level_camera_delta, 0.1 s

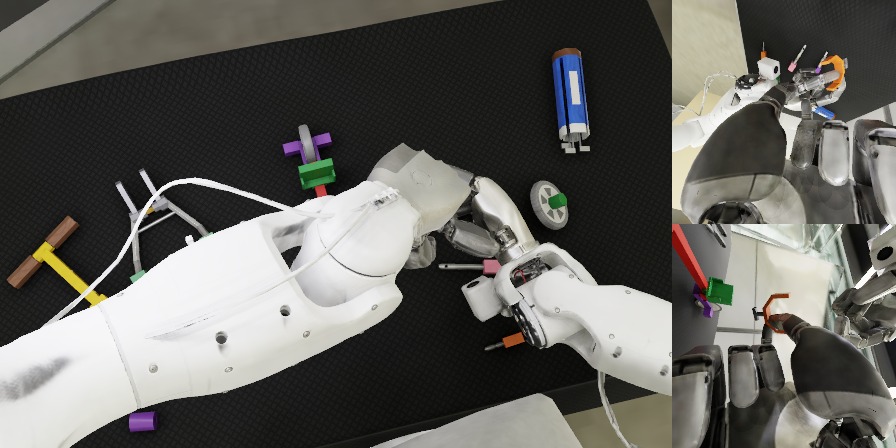R 93 776 241, -99 -1 17, -15 -42 -90, 1, tips -36 -92 189, -36 -100 190, -20 -77 100, 0 -78 94, 18 -84 82. L 110 705 180, 15 99 -4, 32 -1 95, 15, tips -41 84 191, -40 107 191, -22 77 101, -3 78 96, 16 84 85. Camera 940, 0 97 26, 100 0 0

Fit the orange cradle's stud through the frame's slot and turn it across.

R500500500500500500499t500500500i500500500 L509513493508512505501t500500500i500500500r500500500
